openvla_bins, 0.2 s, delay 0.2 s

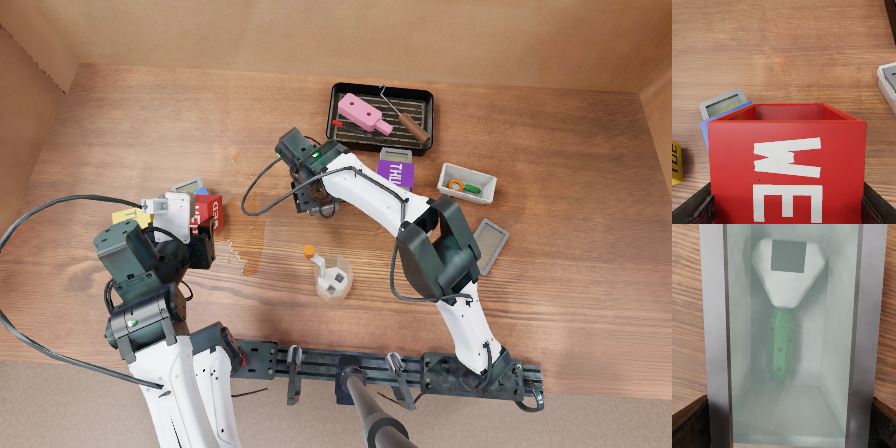R -35 -59 877, -2 14 99, 97 -23 5, 70. L -251 -3 685, 4 -55 84, 100 5 -1, 55. Camera 858, 1 -37 -93

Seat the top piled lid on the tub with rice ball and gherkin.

128 128 128 128 128 128 182 128 128 128 128 128 128 38
